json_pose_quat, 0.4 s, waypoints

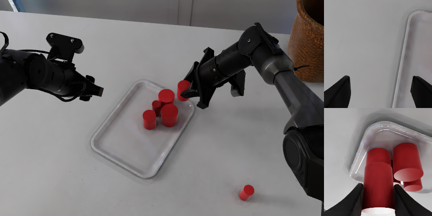R 459 -38 102, 5 57 -82, -100 4 -3, 34. L 397 216 151, 49 -10 -87, -20 -98 0, 66. Camera 0 -29 730, 53 7 -85, 13 -99 0
{"right": {"position": [0.459, -0.038, 0.102], "rotation": [0.226, -0.665, 0.685, 0.195], "gripper": 0.034}, "left": {"position": [0.397, 0.216, 0.151], "rotation": [0.028, 0.961, -0.098, 0.256], "gripper": 0.066}}

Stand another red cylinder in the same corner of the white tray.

{"right": {"position": [0.456, -0.042, 0.104], "rotation": [0.221, -0.664, 0.686, 0.198], "gripper": 0.023}, "left": {"rotation": [0.026, 0.961, -0.099, 0.257]}}
